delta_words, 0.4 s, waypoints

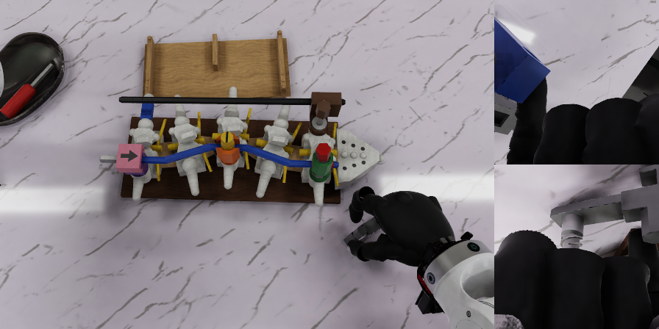R 144 662 148, -69 73 0, -21 -20 -96, 28, tips -18 -123 208, -8 -156 201, -24 -125 103, -9 -127 94, 10 -120 89. L -518 649 317, -6 99 -16, -95 -1 31, 29, tips -6 140 197, -1 170 190, -15 136 94, 0 135 82, 16 126 79. Camera 700, -2 93 36, 100 2 0

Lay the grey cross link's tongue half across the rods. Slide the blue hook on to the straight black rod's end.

R left 2 tipaway 0 close 28t508489495i505510494 L down 2 near 1 tipright 1 close 25t506506496i503493496
